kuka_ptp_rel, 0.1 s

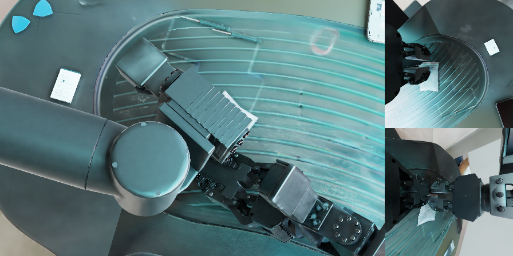R joints 12 -46 25 -149 -28 48 4, 299 -8 21, 47 71 -53, 84 -55 0, 0. L joints -85 23 -104 -128 167 -64 81, 327 10 21, 4 5 -100, 73 -69 0, 20. Camera 147 3 838, 26 2 -97, -1 -100 -2

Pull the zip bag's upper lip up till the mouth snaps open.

R: PTP_REL {A1 0.03, A2 -0.03, A3 -0.04, A4 -0.05, A5 -0.03, A6 0.01, A7 -0.01}
L: PTP_REL {A1 0.09, A2 0.01, A3 -0.06, A4 -0.02, A5 -0.12, A6 -0.04, A7 -0.08}
L: GRIP(18.9)
